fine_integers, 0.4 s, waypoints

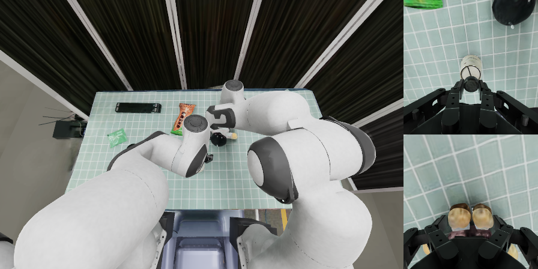R 574 -85 21, -1 0 -100, -21 -98 0, 85. L 314 41 132, -10 0 -99, -9 -100 1, 27. Camera 142 10 876, 38 3 -93, 7 -100 0
57447,-8485,2078,-31231,3290,109,8481,31432,4080,13151,31291,-1407,-1594,2728

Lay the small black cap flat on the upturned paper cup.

57286,-8491,2267,-31257,3186,24,8480,31350,4141,13338,31386,-1550,-1595,1556
